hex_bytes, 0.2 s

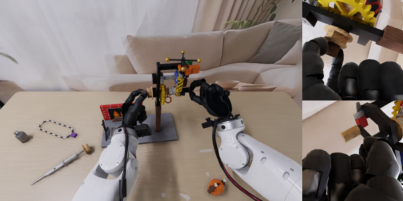R 136 371 419, -91 0 41, -35 50 -79, 0, tips 1 -147 193, 15 -149 190, -4 -123 119, -5 -129 104, 21 -117 97. L -28 372 407, 42 -73 54, -9 56 83, 16, tips -11 144 201, 7 162 189, -4 127 108, 4 136 94, 15 128 80. Camera 622, -1 72 70, 100 1 0

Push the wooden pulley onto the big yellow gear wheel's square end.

7F7807823811804804FFF800800800800800800800800800800800800800800800800800800800800800FFF800800800800800800800800800800800800800800800
